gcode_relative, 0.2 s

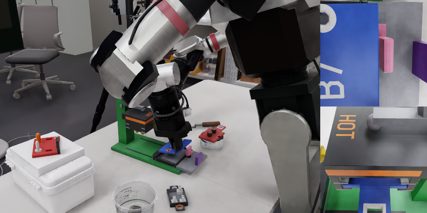R 351 -54 143, -7 81 -58, 100 9 0, 40. L 183 73 87, -19 -19 -96, -97 -8 21, 8. Camera -308 795 590, 56 -73 -39, -79 -61 0

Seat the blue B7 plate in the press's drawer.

T1 G91 G1 X0.0 Y0.0 Z0.0 A0.0 B0.0 C0.0 S40.4
T2 G91 G1 X0.1 Y0.0 Z-2.8 A0.0 B0.0 C0.0 S0.0
